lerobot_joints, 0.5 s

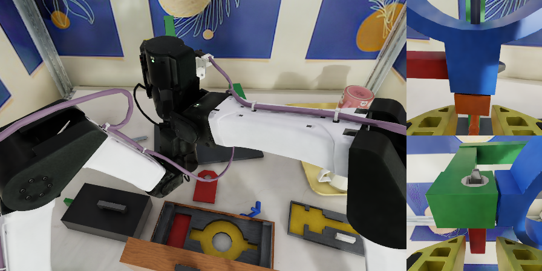R joints 55 115 96 20 35 90, 422 126 341, 94 35 0, 0 1 -100, 24. L joints -42 114 52 60 -53 -2, 443 87 166, 98 18 -3, 18 -98 2, 27. Camera -81 -9 606, 70 4 -71, 5 -100 -1
{"right_j1.pos": 55.3, "right_j2.pos": 114.5, "right_j3.pos": 95.5, "right_j4.pos": 20.4, "right_j5.pos": 34.7, "right_j6.pos": 90.3, "right_grip.pos": 25, "left_j1.pos": -42.2, "left_j2.pos": 114.0, "left_j3.pos": 52.1, "left_j4.pos": 60.2, "left_j5.pos": -52.7, "left_j6.pos": -2.2, "left_grip.pos": 29}

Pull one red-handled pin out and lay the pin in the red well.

{"right_j1.pos": 55.1, "right_j2.pos": 114.9, "right_j3.pos": 96.4, "right_j4.pos": 20.2, "right_j5.pos": 33.5, "right_j6.pos": 90.0, "right_grip.pos": 26, "left_j1.pos": -41.2, "left_j2.pos": 116.5, "left_j3.pos": 53.2, "left_j4.pos": 61.5, "left_j5.pos": -51.5, "left_j6.pos": -1.8, "left_grip.pos": 28}
